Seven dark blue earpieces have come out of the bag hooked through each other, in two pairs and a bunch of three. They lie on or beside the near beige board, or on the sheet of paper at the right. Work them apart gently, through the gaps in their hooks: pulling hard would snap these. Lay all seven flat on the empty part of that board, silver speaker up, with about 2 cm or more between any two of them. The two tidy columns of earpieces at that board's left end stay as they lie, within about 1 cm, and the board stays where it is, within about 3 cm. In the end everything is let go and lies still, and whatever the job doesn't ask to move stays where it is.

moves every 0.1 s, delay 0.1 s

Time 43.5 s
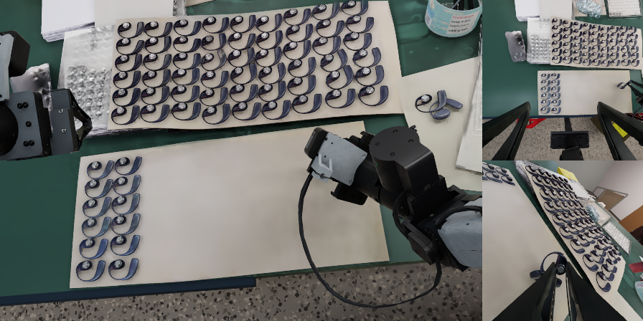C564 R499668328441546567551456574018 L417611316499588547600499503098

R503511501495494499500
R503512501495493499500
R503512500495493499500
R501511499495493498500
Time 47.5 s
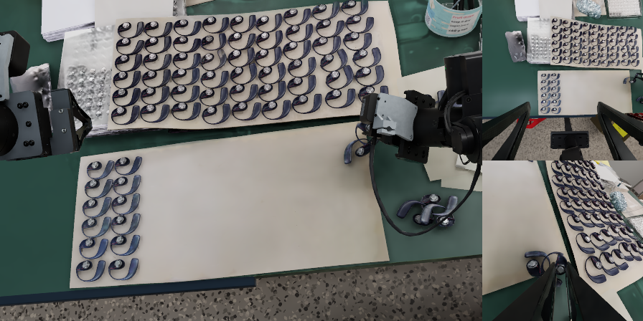C564 R518676338429560537523470592017 L417611316499588547600499503098

R497507493495498502500
R498503496497499501500
R499501498
hold
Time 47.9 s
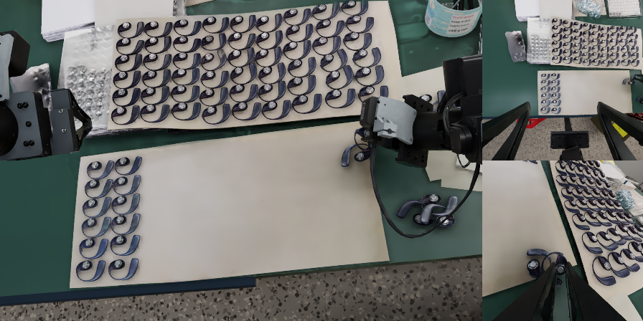C564 R517678336427560534522474594017 L417611316499588547600499503098

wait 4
R498501500
R497502500499500499500
R496503499492504500500
R495504498485508501500
R493503497481509502500
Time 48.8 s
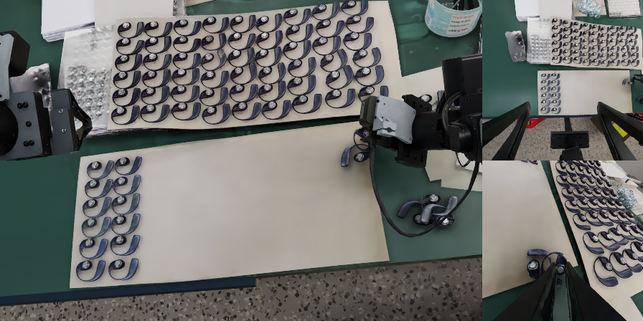C564 R516678336427560532523477595017 L417611316499588547600499503098

R493503496480510503500
R494503496482509503500
R493504495481510505500
R492504495479510506500
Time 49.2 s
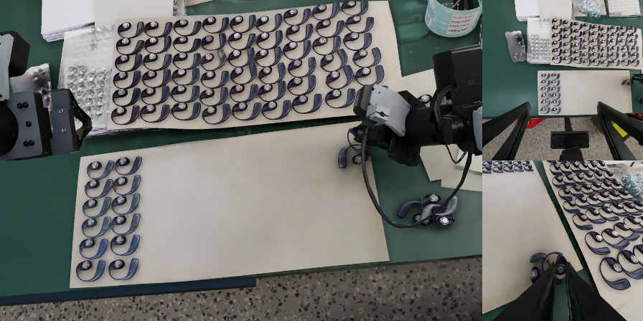C564 R514677336427562528530493595017 L417611316499588547600499503098

R490502498480510508500
R489499500482510509500
R491498500486508508500
R491500497486508509500
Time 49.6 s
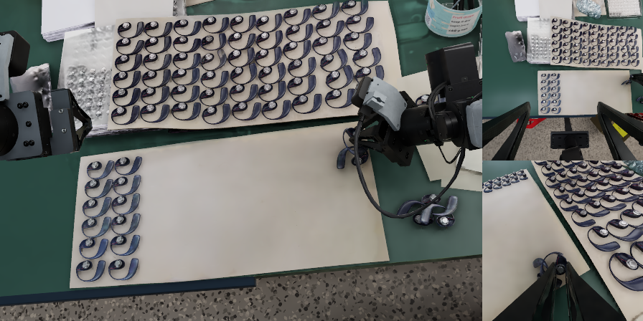C564 R512678335425562523540514591017 L417611316499588547600499503098

R492501497486507509500
R492502496487507509500
R492499496490507508500
R492495498492508508500
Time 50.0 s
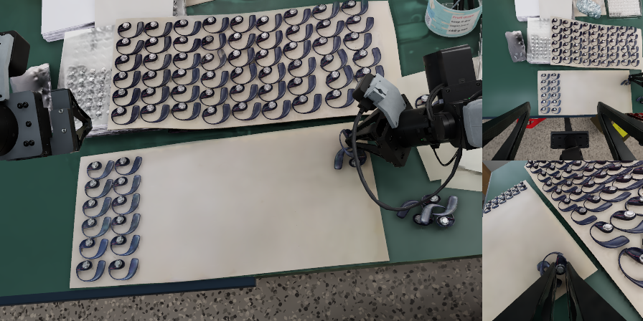C564 R511679335422559522544526586017 L417611316499588547600499503098

R492493497494508509500
R493493498495506508500
R493491497498507507500
R492489497500509506500
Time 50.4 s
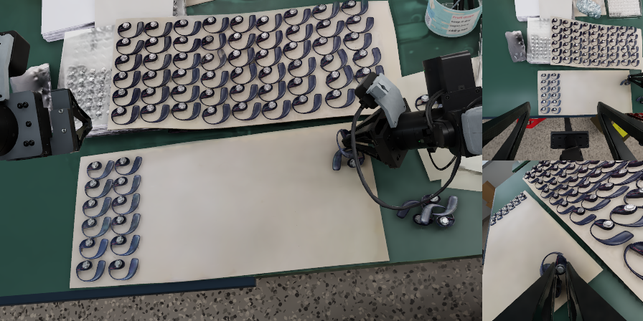C564 R509678335420555523548535580017 L417611316499588547600499503098

R491489494501510505500
R493489497502508504500
R494488502503509503500
R496488504504509503500
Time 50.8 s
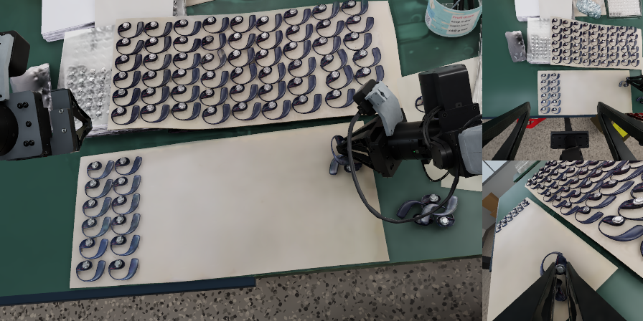C564 R506677332419551527551541576017 L417611316499588547600499503098

R495488500503509503500
R494488500504509504500
R495488501504508503500
R496490501504507503500
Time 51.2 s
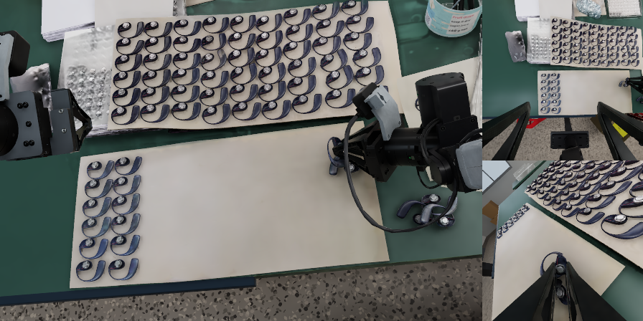C564 R505677330419550530553543573017 L417611316499588547600499503098

R496491502504506503500
R496493500504505502500
R495494499504504502500
R495495498504504502500
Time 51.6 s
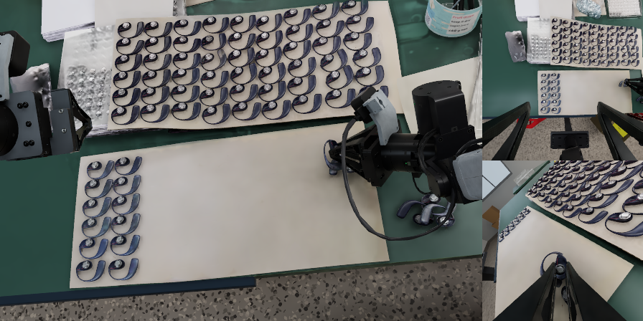C564 R503677329418547532554545571017 L417611316499588547600499503098

R495497498504504502500
R497497499503504502500
R496497499503503502500
R496497498504502502500
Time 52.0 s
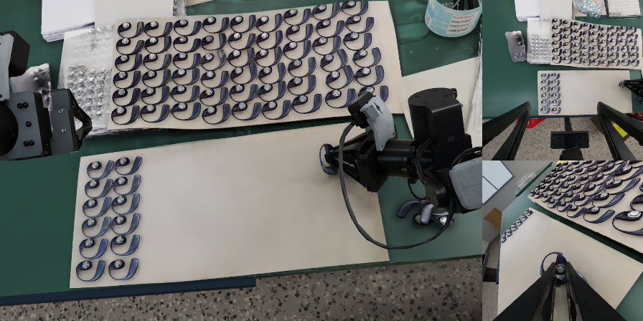C564 R501676327417545533553546571017 L417611316499588547600499503098

R494498496504501502500
R494499494503500502500
R494498495503500503500
R494497494503500503500
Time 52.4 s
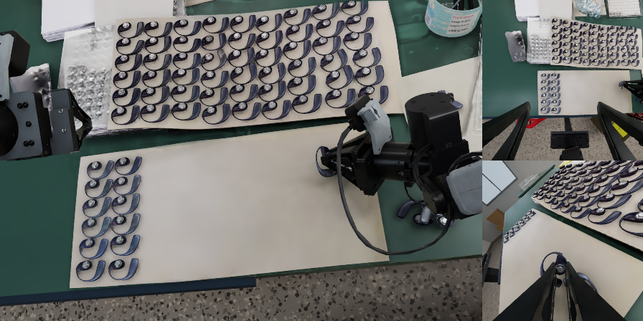C564 R499676326416543533552546572017 L417611316499588547600499503098

R495498495503500503500
R494495494504499503500
R494494495504499503500
R493492494504499503500
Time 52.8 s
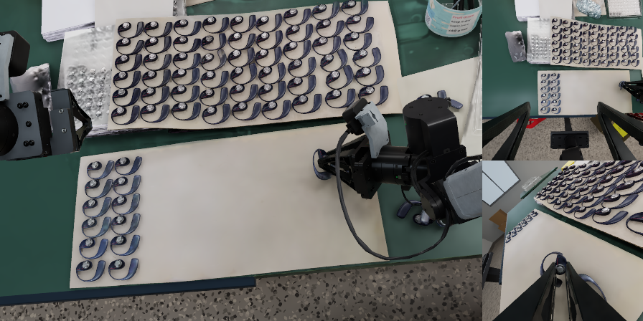C564 R498676325414541532550546574017 L417611316499588547600499503098

R493492493504499504500
R493492493504499504500
R494492494504500504500
R495491496504500503500
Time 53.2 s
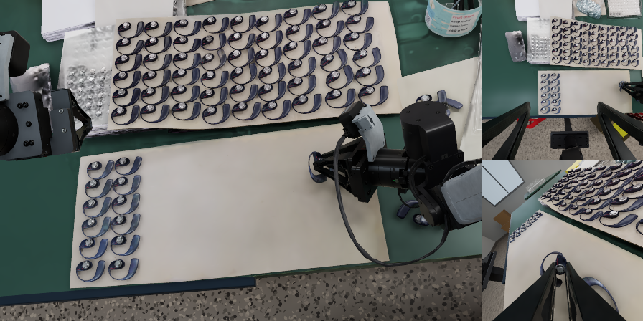C564 R496674323413538531547545576017 L417611316499588547600499503098

R497490497503501502500
R498488499503501501500
R498486499503501501500
R498483500503501502500
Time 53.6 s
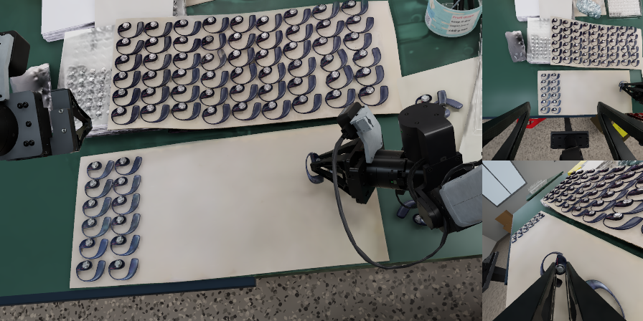C564 R495673323412537531546545577017 L417611316499588547600499503098

R498483500503501502500
R498483501
R497485501
R497487501
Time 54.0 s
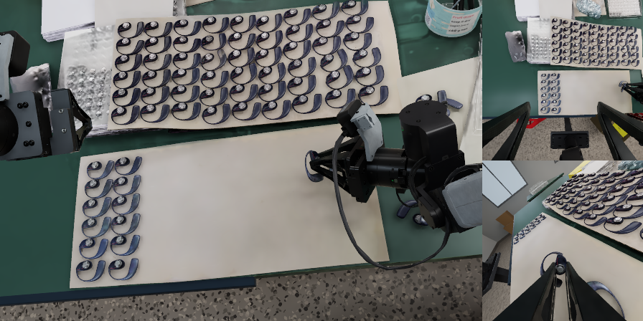C564 R495671323412536531546545577017 L417611316499588547600499503098

R497489502
R498490502503501501500
R498489502503501501500
R498489502503501501500
